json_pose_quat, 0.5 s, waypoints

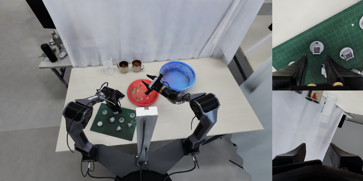R 398 -64 215, 75 65 -15, -66 68 -33, 48. L 267 161 61, 1 -1 -100, -73 -69 0, 34. Camera -161 35 972, 53 -3 -85, -6 -100 0
{"right": {"position": [0.398, -0.064, 0.215], "rotation": [0.640, -0.384, 0.655, 0.120], "gripper": 0.048}, "left": {"position": [0.267, 0.161, 0.061], "rotation": [0.004, 0.919, -0.395, 0.005], "gripper": 0.034}}

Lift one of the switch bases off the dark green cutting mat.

{"right": {"gripper": 0.047}, "left": {"position": [0.267, 0.159, 0.023], "rotation": [0.004, 0.917, -0.400, 0.000]}}
